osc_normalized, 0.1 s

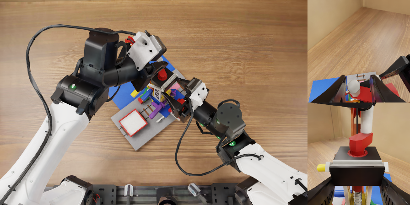R 290 -23 221, 68 73 -7, 73 -68 0, 54. L 331 10 307, 46 -76 -46, -86 -51 -2, 27. Camera 29 21 890, 31 1 -95, -1 -100 -1

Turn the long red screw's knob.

[0.000, 0.000, 0.000, 0.000, 0.000, 0.000, -0.08, -0.002, 0.002, 0.005, -0.001, -0.004, -0.001, 0.42]
